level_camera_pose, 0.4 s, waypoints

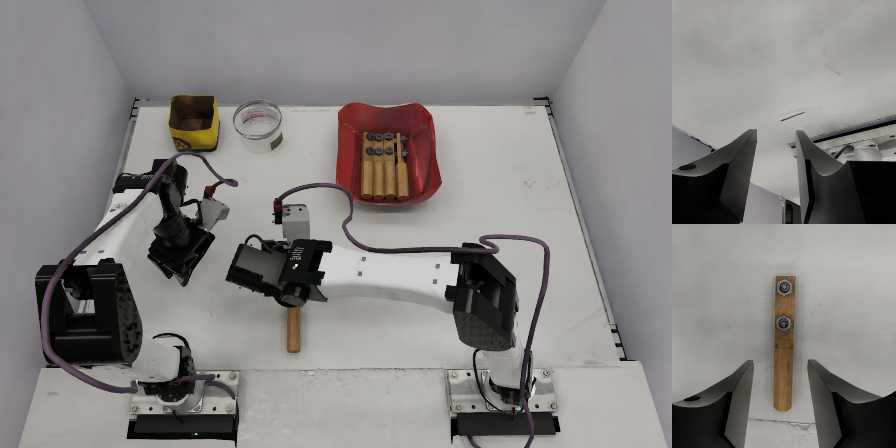R -86 842 345, -10 79 60, 99 7 7, 45. L -315 875 374, -1 100 -1, 86 0 -50, 35. Camera 978, 0 87 49, 100 0 0
R479710336490579560599507507045 L421719344499600499586500450035

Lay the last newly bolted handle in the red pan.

R479724331498579561600498506047
